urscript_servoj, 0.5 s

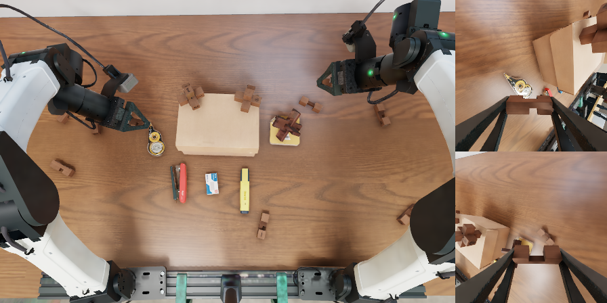R joints -6 117 96 -54 -26 -15, 454 -235 142, 31 40 -86, 25 -91 -34, 61. L joints 9 125 94 -72 36 36, 375 228 91, -5 -60 -80, -34 -74 58, 61. Camera 145 4 705, 25 1 -97, 0 -100 -1
servoj([-0.1095, 2.0341, 1.6764, -0.9381, -0.4538, -0.2621]) # right
rq_move(84) # right
servoj([0.1609, 2.1739, 1.6418, -1.2632, 0.6221, 0.6338]) # left
rq_move(85) # left

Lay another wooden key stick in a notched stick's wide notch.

servoj([-0.0436, 2.0248, 1.7384, -0.8752, -0.4880, -0.4365]) # right
rq_move(199) # right
servoj([0.1685, 2.1482, 1.6230, -1.2982, 0.7055, 0.4520]) # left
rq_move(198) # left
